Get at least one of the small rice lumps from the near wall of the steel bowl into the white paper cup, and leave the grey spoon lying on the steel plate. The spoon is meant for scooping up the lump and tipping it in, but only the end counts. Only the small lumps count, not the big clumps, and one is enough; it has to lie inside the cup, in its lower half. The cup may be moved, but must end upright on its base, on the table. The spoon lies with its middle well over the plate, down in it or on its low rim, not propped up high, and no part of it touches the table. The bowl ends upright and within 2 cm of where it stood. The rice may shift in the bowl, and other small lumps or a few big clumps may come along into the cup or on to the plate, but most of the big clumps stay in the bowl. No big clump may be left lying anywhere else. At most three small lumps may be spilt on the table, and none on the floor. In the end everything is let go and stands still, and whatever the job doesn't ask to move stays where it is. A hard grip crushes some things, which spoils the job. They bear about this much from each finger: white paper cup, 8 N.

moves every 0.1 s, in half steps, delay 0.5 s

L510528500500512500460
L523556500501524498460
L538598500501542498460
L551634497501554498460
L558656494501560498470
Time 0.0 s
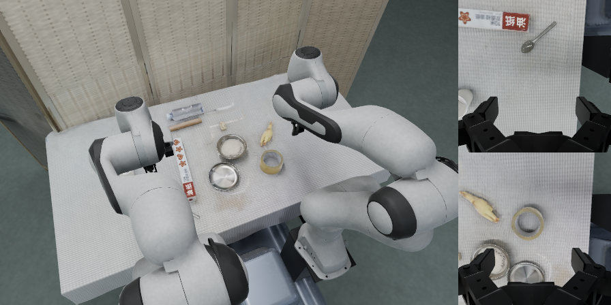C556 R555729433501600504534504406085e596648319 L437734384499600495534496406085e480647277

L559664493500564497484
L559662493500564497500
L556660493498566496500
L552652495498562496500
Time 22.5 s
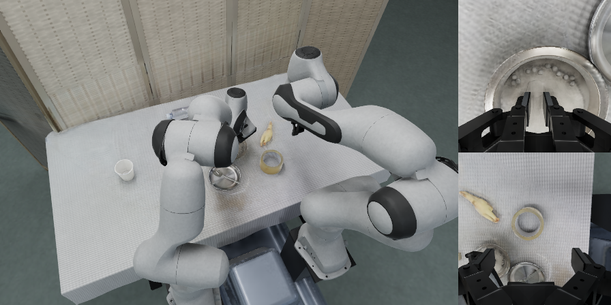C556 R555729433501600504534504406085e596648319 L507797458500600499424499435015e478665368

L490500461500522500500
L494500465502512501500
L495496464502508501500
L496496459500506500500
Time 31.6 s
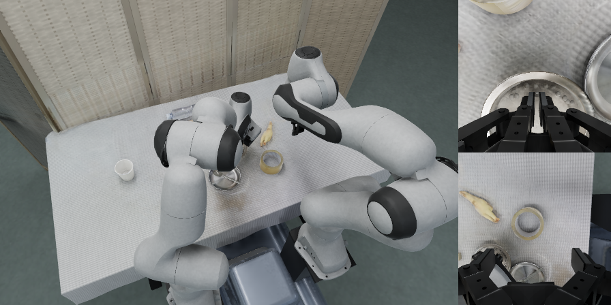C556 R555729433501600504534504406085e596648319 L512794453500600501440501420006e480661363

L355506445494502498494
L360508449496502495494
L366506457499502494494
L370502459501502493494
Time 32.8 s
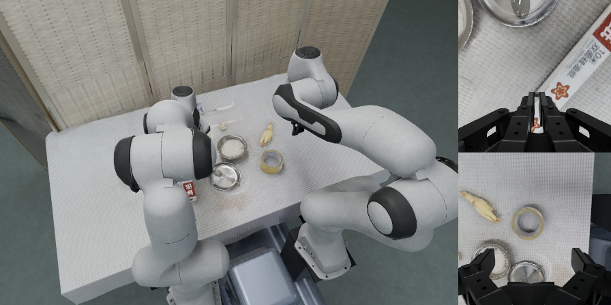C556 R555729433501600504534504406085e596648319 L457778441497600499441498419006e464647345

L370502472502502494494
L368502474504502495494
L372504482504502495494
L376504487504502495494
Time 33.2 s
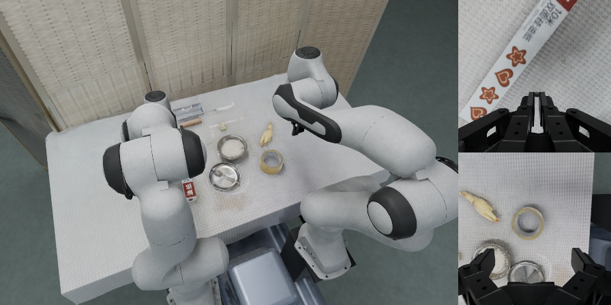C556 R555729433501600504534504406085e596648319 L438778436497600499441497419006e460647343

L391508496502502494494
L404512503
L429514510
L446514514
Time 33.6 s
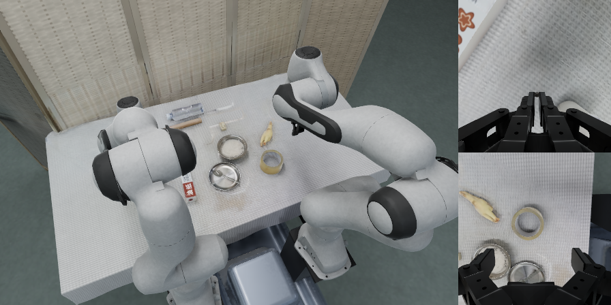C556 R555729433501600504534504406085e596648319 L417778429498600498441497419006e455647342

L469512517499502494494
L485510519499502494494
L494508518499502494494
L496508518499502494494
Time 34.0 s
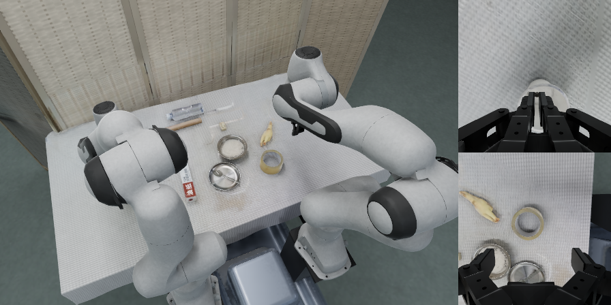C556 R555729433501600504534504406085e596648319 L397777423497600500441498419006e451647341

L496508518501502493494
L496508518501502493494
L495508516
L494506511
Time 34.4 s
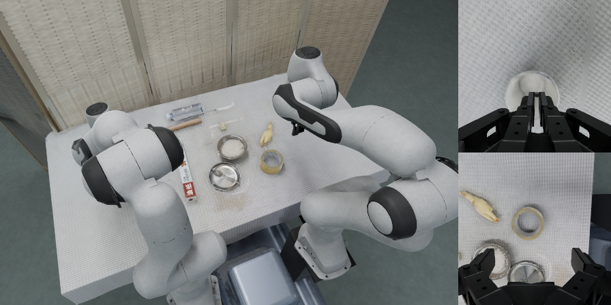C556 R555729433501600504534504406085e596648319 L393778423497600500441498419006e449649343

L497504508
hold
L503498500
L504496498
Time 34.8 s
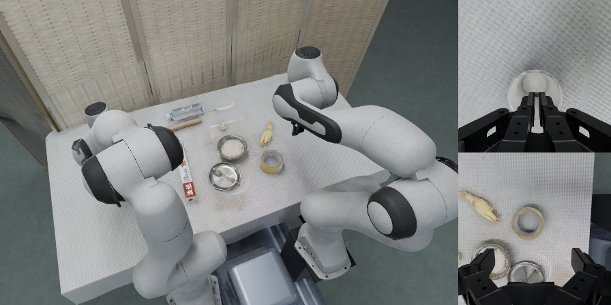C556 R555729433501600504534504406085e596648319 L393778424499600501441500419006e448649343

L504496495
L504496495
L502496497
L504496495
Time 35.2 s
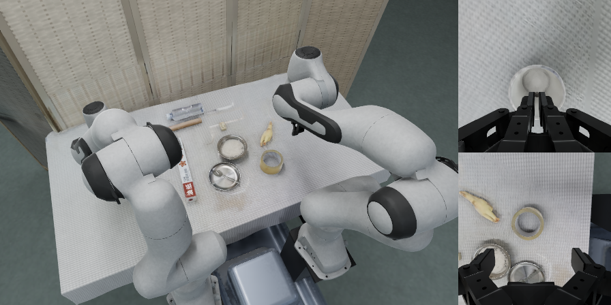C556 R555729433501600504534504406085e596648319 L392780426500600500440500420006e447650346

L504496495
L504496495
L504510495
L504524495
L502536494
L501542496
L498546499
L496540505
L495536506
L495534506
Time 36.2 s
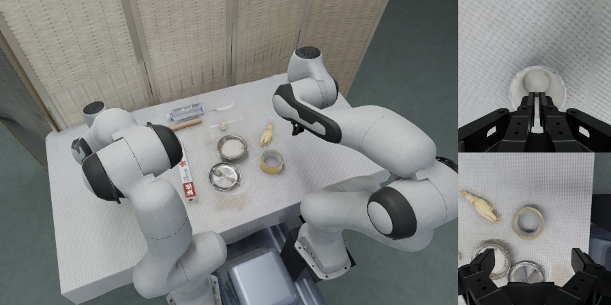C556 R555729433501600504534504406085e596648319 L392780426500600500440500420006e447651346

L495532506
L495534506
L495534506
L497528508
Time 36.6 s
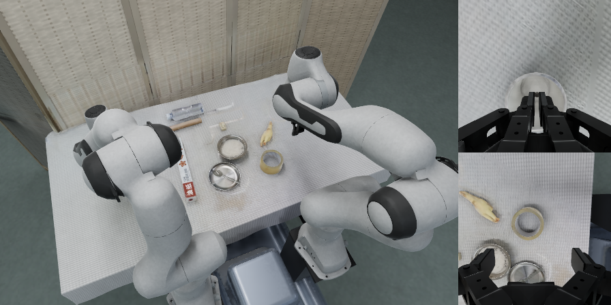C556 R555729433501600504534504406085e596648319 L393784424501600499441500420006e447652347

L498524506
L497518508
L497516508
L497514508
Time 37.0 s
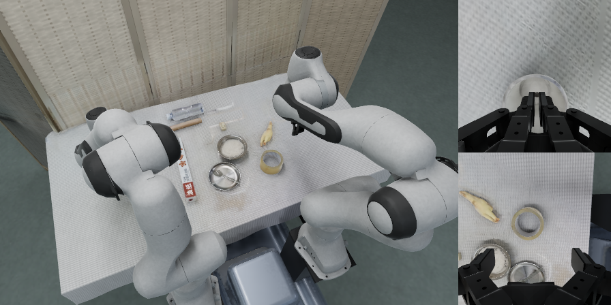C556 R555729433501600504534504406085e596648319 L393786424501600499441500420006e446652349

L497514508
L499514504
L500512503
L500506500
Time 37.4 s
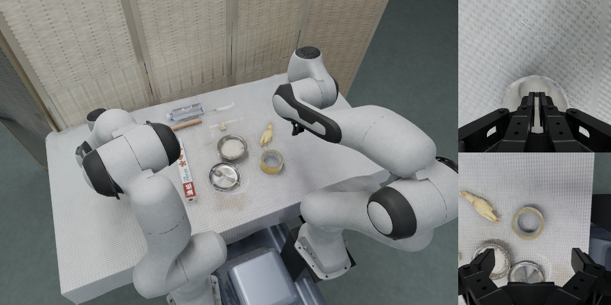C556 R555729433501600504534504406085e596648319 L392788424501600499441499420006e446653350

hold
hold
L498496499
L500496500
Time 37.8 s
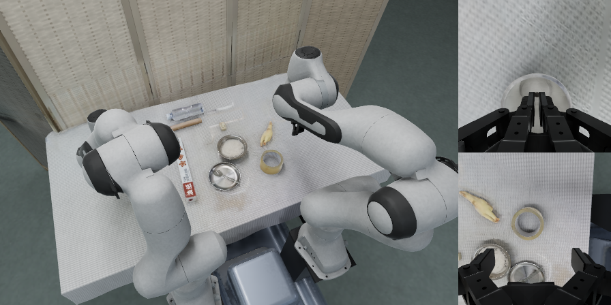C556 R555729433501600504534504406085e596648319 L392789425500600500440500420006e445654350

L502496501
L502496501
L502496501
L500496500
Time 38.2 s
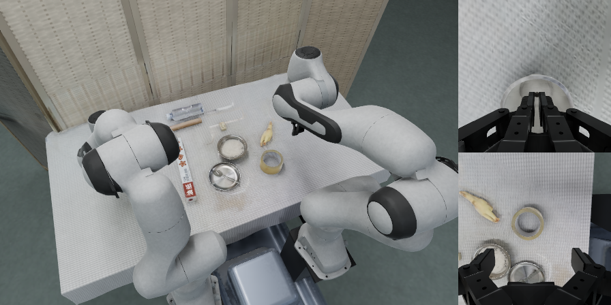C556 R555729433501600504534504406085e596648319 L392790425500600500440500420006e445654351

L500496500
L500496500
L500496500499500502514
L500496500499500502506
L501496498499500502506
L501498498499500502495
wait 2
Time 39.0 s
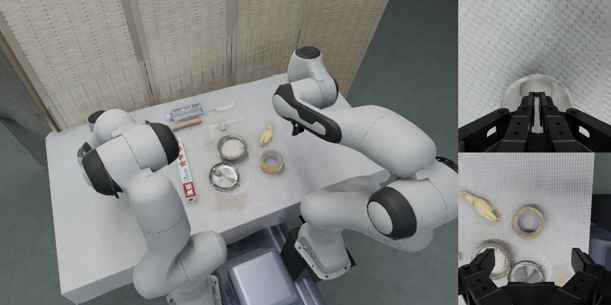C556 R555729433501600504534504406085e596648319 L392790425500600500440500420006e445654351

hold
hold
hold
L500500497
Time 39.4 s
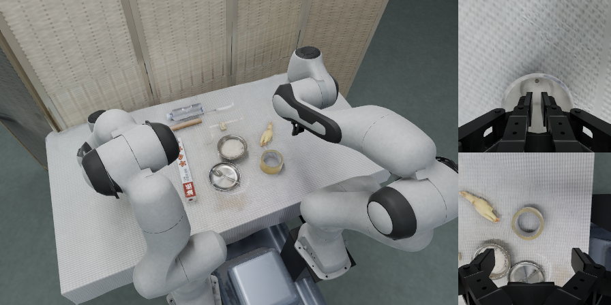C556 R555729433501600504534504406085e596648319 L392790426500600501440500420011e445654350

L498500496
L496500495
L498500496
L498500496
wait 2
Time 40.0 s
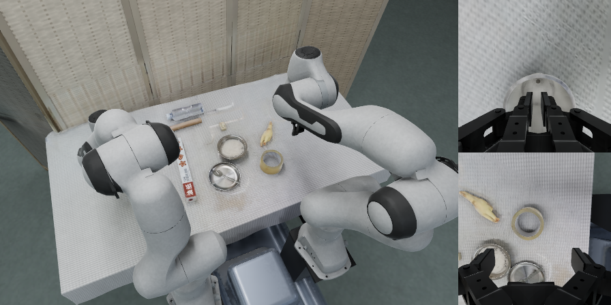C556 R555729433501600504534504406085e596648319 L392790426500600501440500420011e445654350

hold
hold
L501472498
L501442498
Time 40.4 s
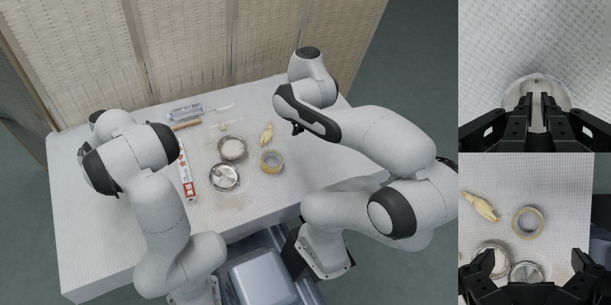C556 R555729433501600504534504406085e596648319 L392790425499600500440500420011e445654350

L501406498
L500380500
L500376503
L500384503
L499424504
L497462508
L495492509
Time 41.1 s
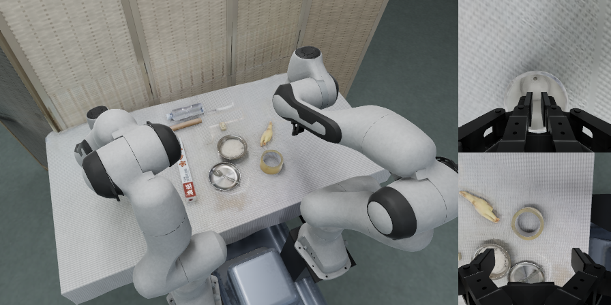C556 R555729433501600504534504406085e596648319 L392783425499600499440499420011e447651347

L495506509
L494510511
L494508511
L494508511
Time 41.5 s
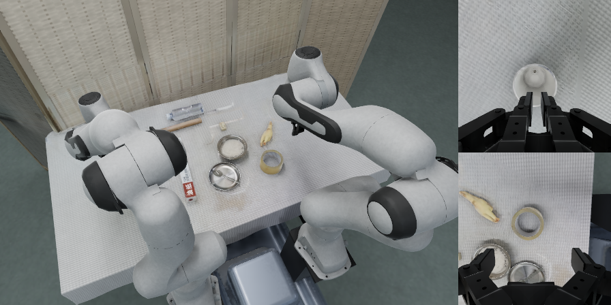C556 R555729433501600504534504406085e596648319 L393766424499600501441500420011e451646338

L494506511
L493504509
L494500508
L496498505
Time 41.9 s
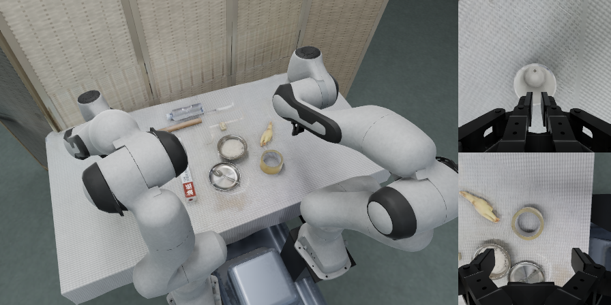C556 R555729433501600504534504406085e596648319 L393765424499600500441500420011e451645337

hold
hold
hold
hold
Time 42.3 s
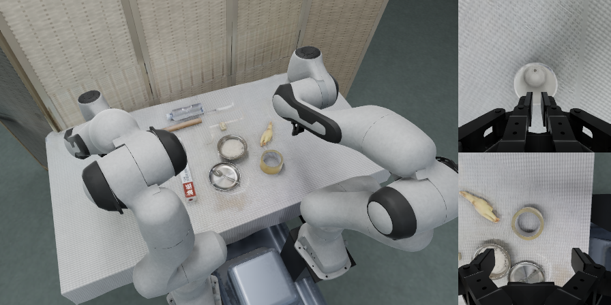C556 R555729433501600504534504406085e596648319 L392766425499600500440499420011e451646338

hold
hold
hold
hold
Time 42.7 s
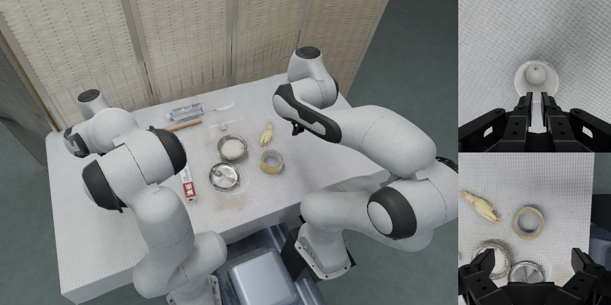C556 R555729433501600504534504406085e596648319 L392766426499600500440499420011e451646339

hold
hold
hold
hold
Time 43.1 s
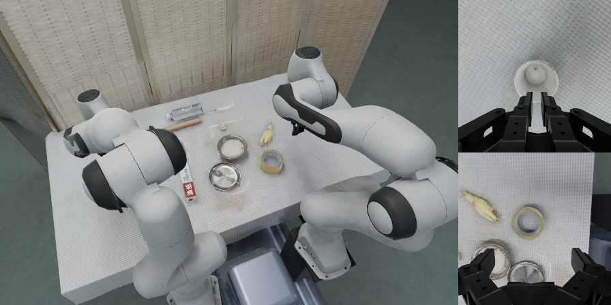C556 R555729433501600504534504406085e596648319 L392766426499600500440499420011e451646339

hold
hold
hold
hold
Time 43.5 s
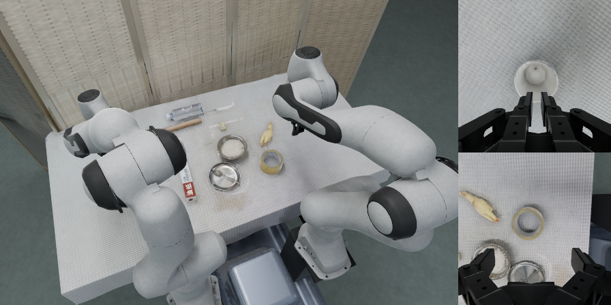C556 R555729433501600504534504406085e596648319 L392766426499600500440499420011e451646339

hold
hold
hold
hold
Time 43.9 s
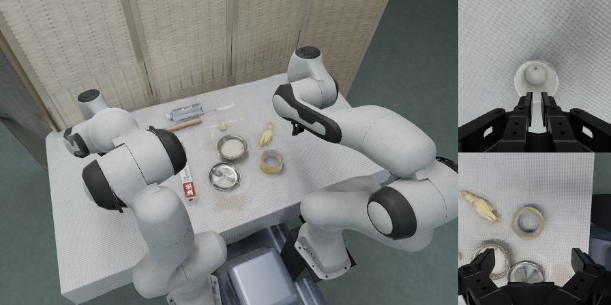C556 R555729433501600504534504406085e596648319 L392766426499600500440499420011e451646339

done
